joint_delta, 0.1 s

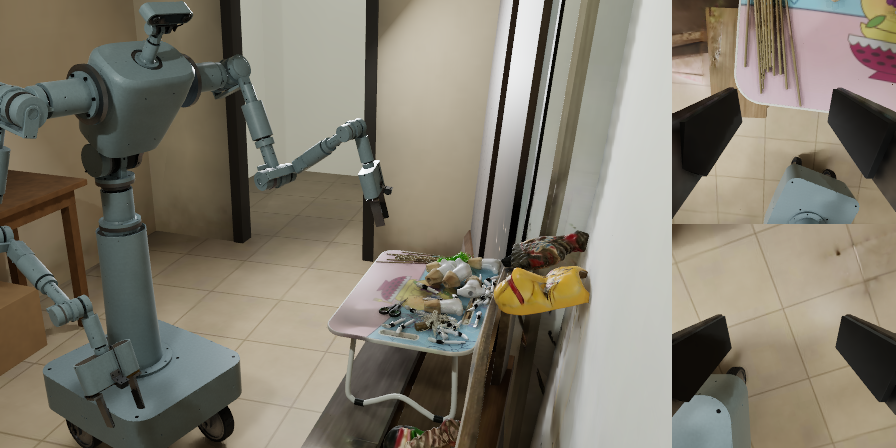R joints 115 -78 -88 -79 17 50 -6, 444 -396 -203, 35 1 -94, -1 -100 -2, 88. L joints -148 -92 97 -99 7 110 -26, 700 458 145, 24 10 -97, 38 -92 -1, 70. Base. Camera 1735 -1261 855, -54 77 -34, 82 58 0

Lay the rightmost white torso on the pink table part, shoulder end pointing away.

L500500500500500500500499 B509502491
